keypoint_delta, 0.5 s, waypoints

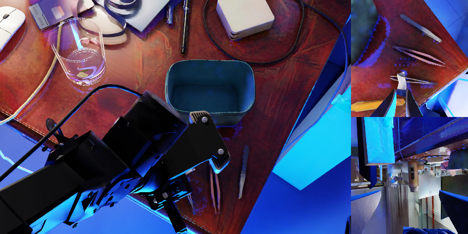R 296 589 77, 0 27 96, -100 -4 1, 88. L 25 638 159, 42 89 19, 41 0 -91, 12. Camera 689, 4 93 36, 100 -4 0

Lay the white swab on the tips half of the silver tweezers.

L501503500497500503500500495
